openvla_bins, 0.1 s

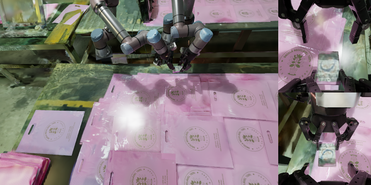R 241 -202 1182, 52 45 73, 10 82 -57, 88. L 311 -186 1217, -32 57 76, -10 -82 57, 57. Camera 1051, -10 -56 -82

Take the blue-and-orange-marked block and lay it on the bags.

128 128 128 128 128 128 255 128 128 128 128 128 128 49
